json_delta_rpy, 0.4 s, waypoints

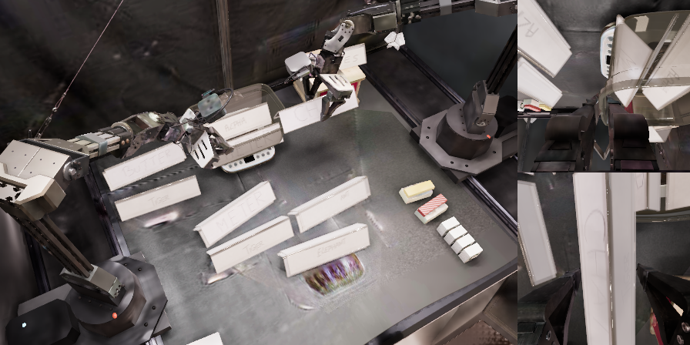R 184 -124 153, -9 32 -94, 99 -6 -12, 62. L 202 106 119, -5 -71 -70, 100 -7 -1, 3. Camera -388 331 928, 50 -26 -82, -46 -89 0

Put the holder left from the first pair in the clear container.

{"right": {"position": {"x": 93.5, "y": 122.8, "z": 9.9}, "rotation": {"roll": 2.2, "pitch": 6.1, "yaw": 1.3}, "grip": 0.33}, "left": {"position": {"x": -0.3, "y": -0.2, "z": -0.1}, "grip": 0.00}}
